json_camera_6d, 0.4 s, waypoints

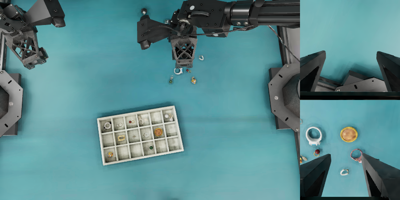R 92 -147 784, 4 21 98, -2 -98 21, 36. L -305 -137 716, 2 18 98, 44 88 -17, 63. Camera 794, 0 -20 -98
{"right": {"position": [0.092, -0.147, 0.784], "rotation": [-0.999, 0.031, 0.033, -0.024, -0.977, 0.211], "gripper": 0.036}, "left": {"position": [-0.305, -0.137, 0.716], "rotation": [0.897, -0.439, 0.062, 0.442, 0.880, -0.174], "gripper": 0.063}}

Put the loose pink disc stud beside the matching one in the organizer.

{"right": {"position": [0.092, -0.147, 0.783], "rotation": [-0.999, 0.033, 0.022, -0.028, -0.978, 0.208], "gripper": 0.035}, "left": {"position": [-0.322, -0.140, 0.727], "rotation": [0.847, -0.519, 0.116, 0.532, 0.828, -0.175], "gripper": 0.063}}
